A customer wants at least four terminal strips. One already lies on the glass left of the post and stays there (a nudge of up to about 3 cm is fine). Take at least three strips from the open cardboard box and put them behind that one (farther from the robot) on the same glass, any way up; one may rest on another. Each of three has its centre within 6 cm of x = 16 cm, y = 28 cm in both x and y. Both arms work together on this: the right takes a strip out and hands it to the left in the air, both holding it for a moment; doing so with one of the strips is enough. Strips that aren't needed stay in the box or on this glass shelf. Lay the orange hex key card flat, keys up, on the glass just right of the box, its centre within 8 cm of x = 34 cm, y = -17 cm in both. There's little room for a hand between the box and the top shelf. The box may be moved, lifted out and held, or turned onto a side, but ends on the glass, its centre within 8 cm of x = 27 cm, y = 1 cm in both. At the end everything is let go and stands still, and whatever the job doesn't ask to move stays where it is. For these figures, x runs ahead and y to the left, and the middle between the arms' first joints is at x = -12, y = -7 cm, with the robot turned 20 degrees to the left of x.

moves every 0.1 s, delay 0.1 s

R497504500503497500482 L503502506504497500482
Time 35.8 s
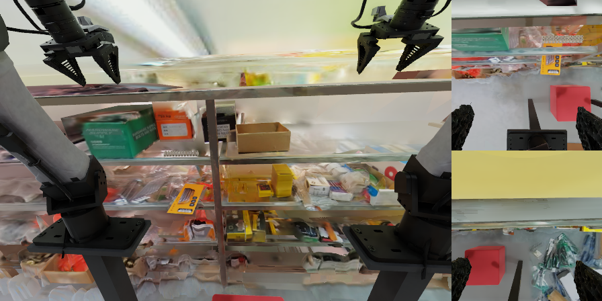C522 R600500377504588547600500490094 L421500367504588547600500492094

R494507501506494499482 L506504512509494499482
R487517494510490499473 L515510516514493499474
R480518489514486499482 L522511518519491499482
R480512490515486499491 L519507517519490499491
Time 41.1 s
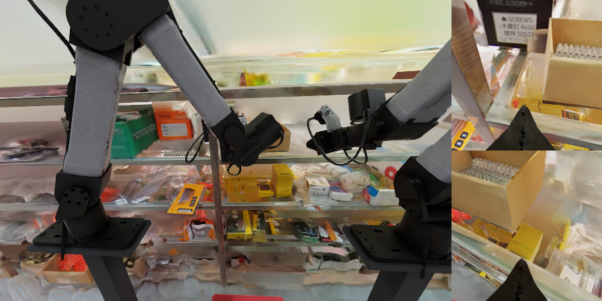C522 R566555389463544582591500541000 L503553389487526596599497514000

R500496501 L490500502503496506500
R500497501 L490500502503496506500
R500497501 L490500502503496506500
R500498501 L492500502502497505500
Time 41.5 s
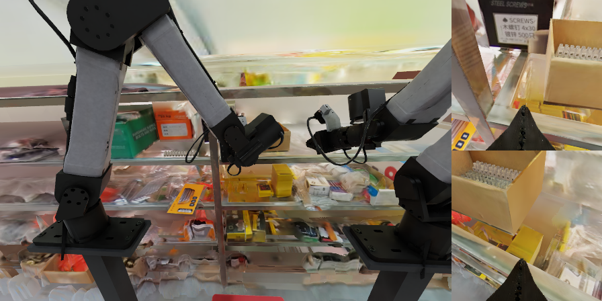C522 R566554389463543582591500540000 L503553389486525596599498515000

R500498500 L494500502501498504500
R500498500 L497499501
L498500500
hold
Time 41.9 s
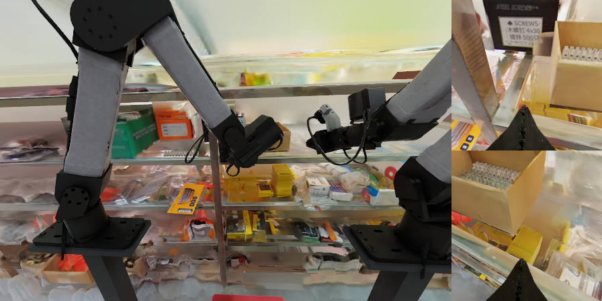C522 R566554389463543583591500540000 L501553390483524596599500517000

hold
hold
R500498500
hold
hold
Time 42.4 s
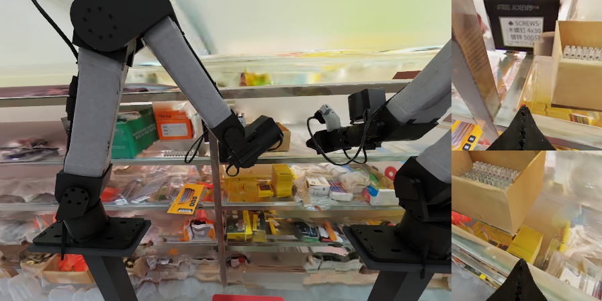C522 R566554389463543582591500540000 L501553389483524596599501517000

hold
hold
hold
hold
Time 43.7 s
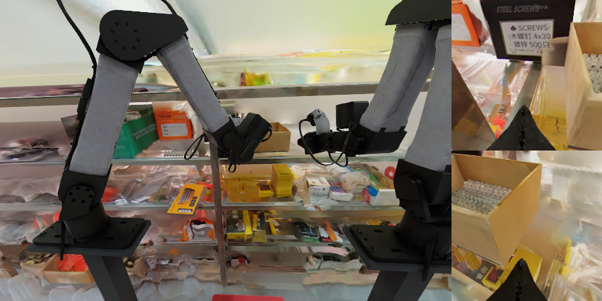C522 R562556402462529588592501539000 L498556403477522595597507522000

R489491530511504504500 L530495525500511494500
R483493521508503502500 L535495516500513494500
R481496516505503501500 L539496510500514494500
R480497510503502501500 L540494505500515494500
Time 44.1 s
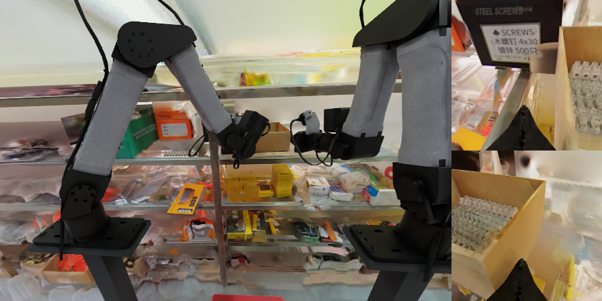C522 R558556409464521591593500537000 L501556410479522595598507520000

R475497506502499501500 L543492503499517494500
R473496500501494501500 L542489497498518494500
R471495495500490500500 L542486492498520493500
R469495488499483500500 L544485482496521492500
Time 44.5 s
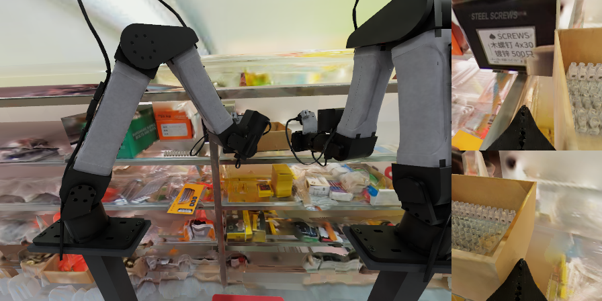C522 R558555410474520594596500527000 L502555410480521596598508519000

R468495482498477499500 L546483471495521492500
R469495477497473499500 L549484458493521492500
R469495475497470499500 L551485448492521490500
R468497473497468498500 L550487444491519489500
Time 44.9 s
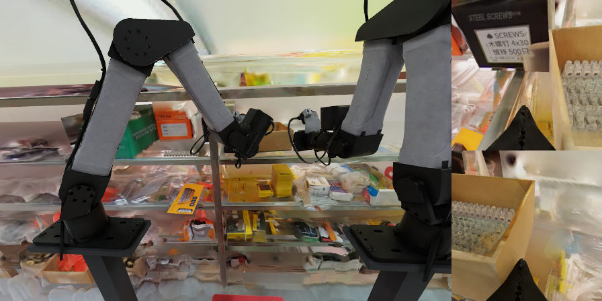C522 R560555408472523593596501528000 L505554406483523596598511515000

R466498472497466498500 L545488444491517489500
R467500473496468498500 L542490449491515488500
R469501474496470498500 L540489455491512487500
R470505477495473497500 L536491467492510485500
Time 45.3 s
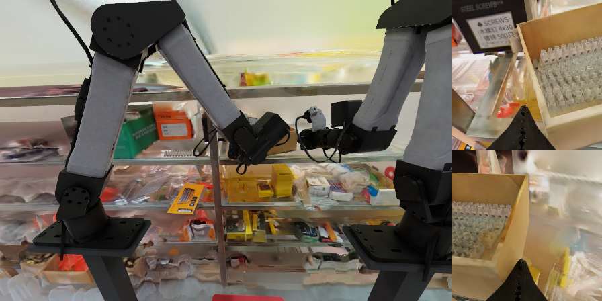C522 R561554405464527589593501537000 L510555393489528596599515507000

R470508480494476497500 L532495475493509485500
R469508483495478498500 L529497482494509485500
R470506486496480499500 L529497485494509485500
R476504486497479500500 L522495488494510486500
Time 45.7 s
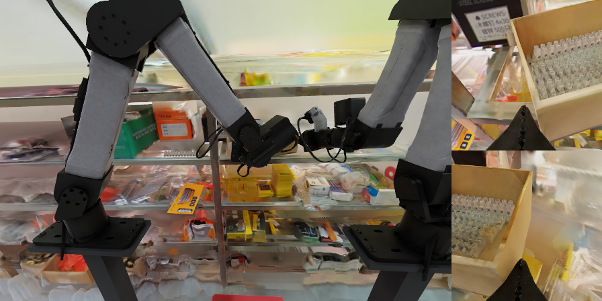C522 R562555403459532585590499543000 L512556388491530595599514505000

R481502485498478500500 L515494489493512487500
R495507482495480499500 L506491491492515488514
R510511481493485498500 L497486493492518490508
R517514483492489497500 L495482497494516491500
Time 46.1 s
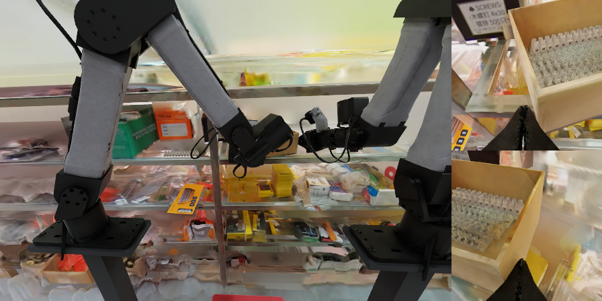C522 R561555400451534581585500552000 L510557386498535594599511499006

R520514475491493493500 L500478498496518493504
R517514466489493490500 L506477496496520495507
R513512464490493490500 L508479493497520497500
R509515456487493487514 L513477491497521498509
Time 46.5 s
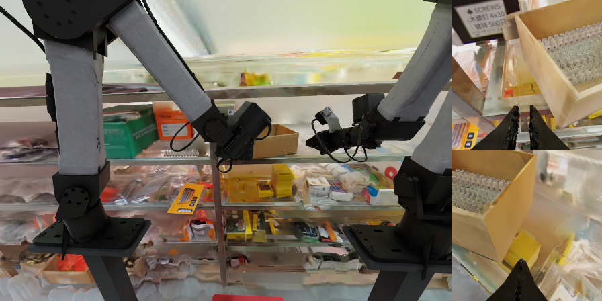C522 R569555395452540578584495554000 L505553385508539592598511486013

R505519448483493485509 L517477489497523500509
R503518450484493486505 L517479489497522500500
R504511453484492484506 L517478487497524501508
R504507454483491481509 L516477484497526503508
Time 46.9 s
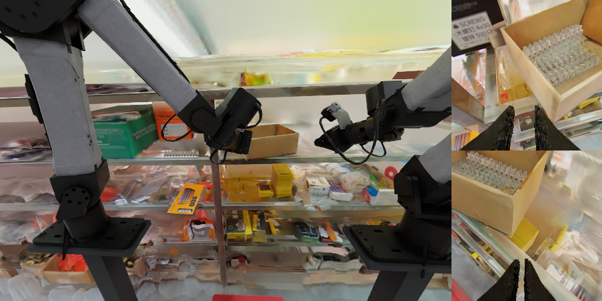C522 R571552386455548576581485557008 L507549384519542589595514473021

R504494459485489479515 L515476482497528506512
R504481464488488477510 L515476480497530507509
R503482464486487477515 L515480480497531509510
R502485461484487476511 L516481480497531509506
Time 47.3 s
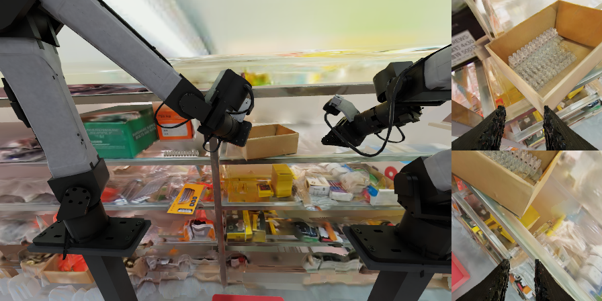C522 R573547377461560570572473564025 L509542381533545583587519455037

R500485460484486476515 L520484484497531510506
R500483460485486476510 L525483489498531509500
R501483463486487478509 L528485494499530508506
R501485467488488481505 L528489495500529507500
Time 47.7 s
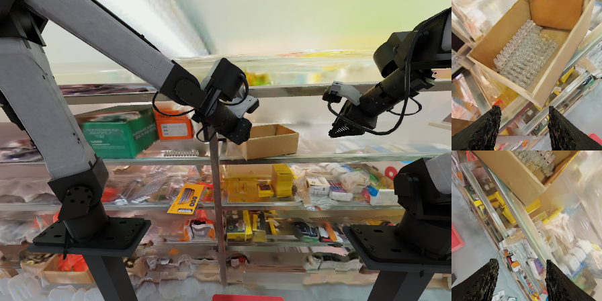C522 R574537370471574561555461574045 L511540380544555571570529435046

R502490471489491485500 L526493494500525506500
R501492477491493489500 L526497493499525506500
R499492483494494492500 L526496494499524506500
R498492487495495495500 L525493496500522504500
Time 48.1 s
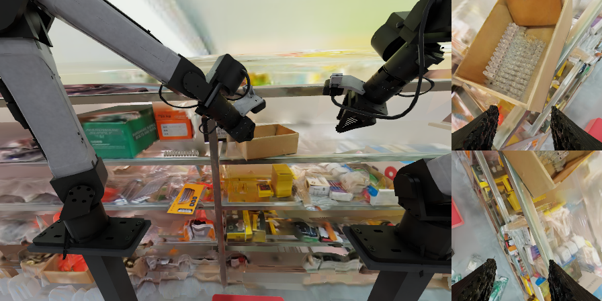C522 R574532365477580555543457580049 L515541381549561563553536423049

R498495490496496497500 L524493495500521503505
R499497491496497498500 L522493494500520502505
R499498491496497498500 L522493495499519501500
R499498492496497498500 L521492495499518500500
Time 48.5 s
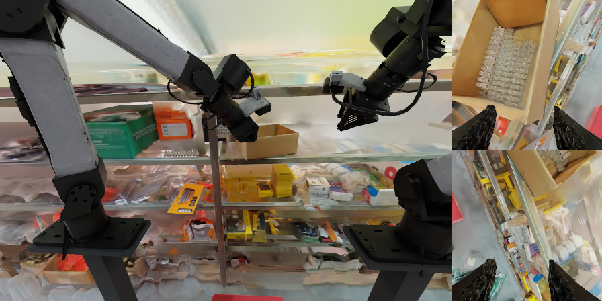C522 R574531364479581555541457580049 L518542383550566556539540417054

R498497492496497499500 L520491495499517500500
R498497493497497499500 L520491494500516499500
R498497493497497499500 L518490493499513497500
R498497493497497499500 L516490492499511496500
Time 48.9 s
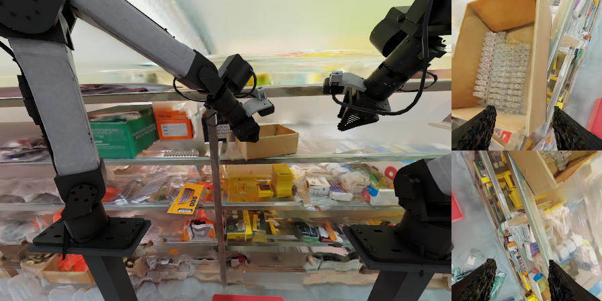C522 R574531364479581554540457581049 L520543384551569551529542414054

R498497493497497499500 L514489492499509495500
R498497493497497499500 L514488493499508494500
R499497493497497499500 L514488493499508493500
R499497493497497499500 L515487493499507493500
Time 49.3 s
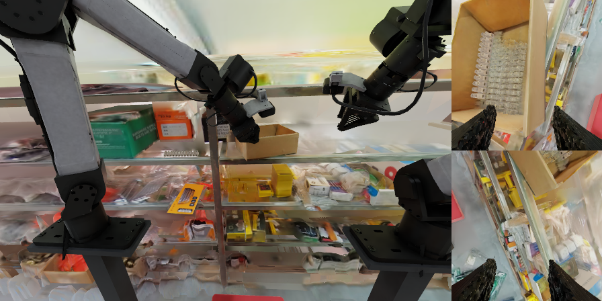C522 R574531364479581554540457581049 L520544384551570550526542413054

R499498494497498500500 L514487494499507493500
R499500494497498500500 L514487494499507493500
R499500494497498500500 L514487494499507493500
R499499495497498500500 L514487494499507493500
